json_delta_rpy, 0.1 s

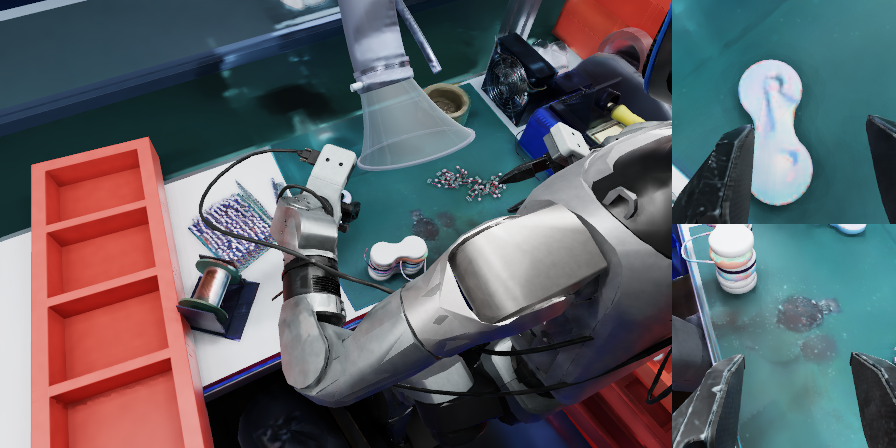R 168 -72 101, 31 82 -49, 93 -36 -1, 43. L 289 141 51, 44 -56 -70, -77 -64 2, 43. Camera -83 324 642, 49 -23 -84, -43 -91 0

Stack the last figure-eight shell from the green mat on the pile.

{"right": {"grip": 0.54}, "left": {"position": {"x": 1.3, "y": 0.6, "z": -1.7}, "rotation": {"roll": 0.0, "pitch": 0.2, "yaw": 0.8}, "grip": 0.54}}
